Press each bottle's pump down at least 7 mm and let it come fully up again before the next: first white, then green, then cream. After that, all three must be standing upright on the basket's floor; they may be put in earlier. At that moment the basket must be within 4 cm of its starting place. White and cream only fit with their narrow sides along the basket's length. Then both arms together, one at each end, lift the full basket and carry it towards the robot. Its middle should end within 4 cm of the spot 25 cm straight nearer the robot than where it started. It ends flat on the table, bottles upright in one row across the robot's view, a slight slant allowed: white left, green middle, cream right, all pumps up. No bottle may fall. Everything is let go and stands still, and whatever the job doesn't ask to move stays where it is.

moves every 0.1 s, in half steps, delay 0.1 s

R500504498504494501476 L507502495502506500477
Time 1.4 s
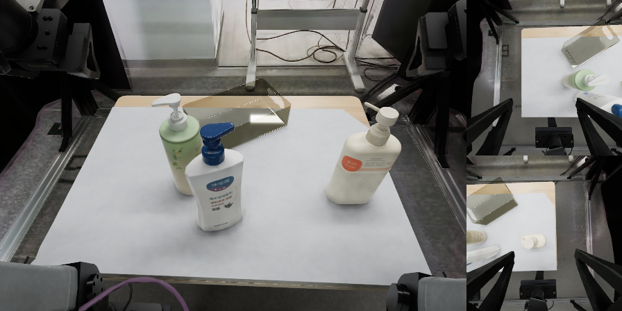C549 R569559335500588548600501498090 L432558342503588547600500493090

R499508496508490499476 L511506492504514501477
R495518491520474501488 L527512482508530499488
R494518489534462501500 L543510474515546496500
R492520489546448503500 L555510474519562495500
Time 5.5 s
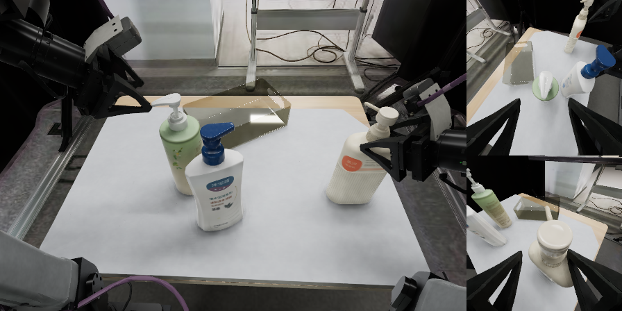C549 R557592336442548566577504564066 L459570346567570525535499406068

R509500520503508492488
R508500513501506492493
R506500511501504492500
R507500509501504492500
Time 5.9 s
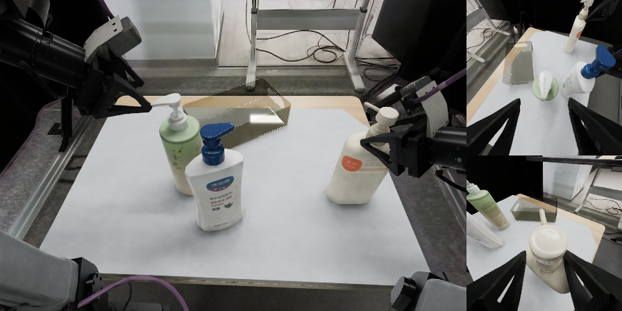C549 R557592338444547568578504563054 L459570346567570525535499406068

R505500509501504494500
R505500507501504494460
R503498505501502496460
R500500500498502498465
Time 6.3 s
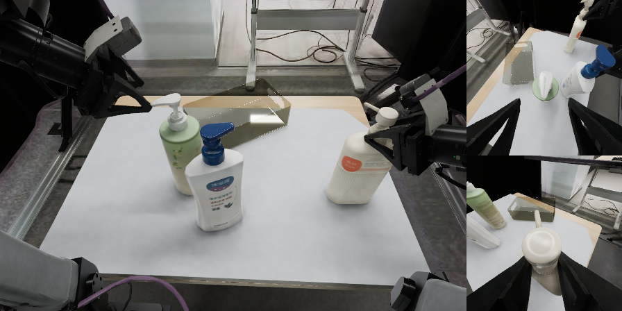C549 R558592339446548569579501561035 L459570346567570525535499406068

R500500500500500498466
R500500500500500498466
hold
hold
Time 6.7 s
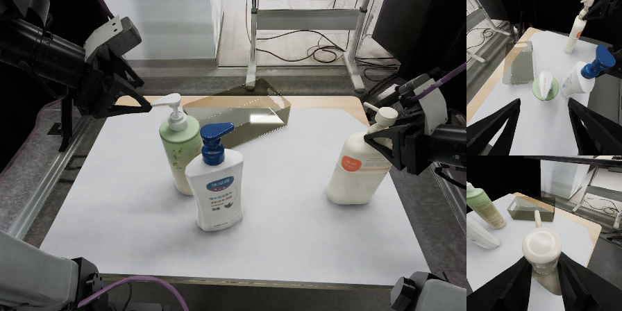C549 R558592339446549569579501561035 L459570346567570525535499406068

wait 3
R500488500
R500474500
R500442500
R500412500
R499378504506498501490
R494350509514494502490
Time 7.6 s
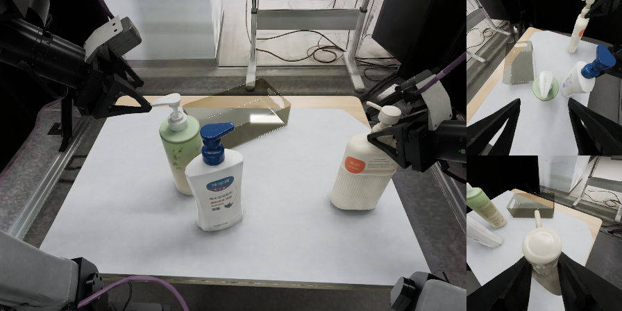C549 R558589338449555566581505559035 L459570346567570525535499406068

R492352509518492503490
R489368504517492505490
R486400500513492506490
R486420500511492508490
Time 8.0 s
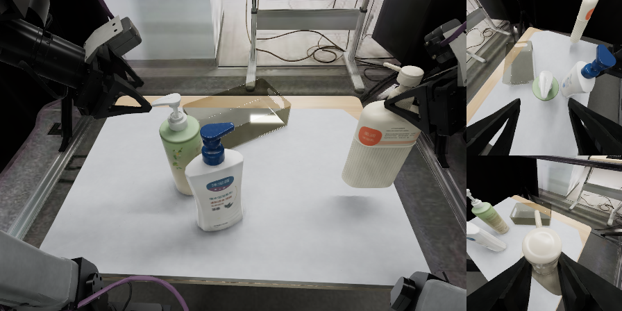C549 R559572339450554568581502558035 L459570346567570525535499406068

R487438504513492506490
R491448509515492505490
R492454511517492505490
R494452513518492503490
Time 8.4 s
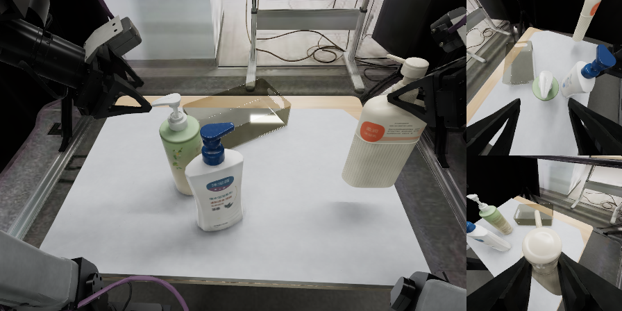C549 R559569338449555566581505558035 L459570346567570525535499406068

R494452513520492503490
R494450515520492501490
R494454513520492501490
R492462511518492503490
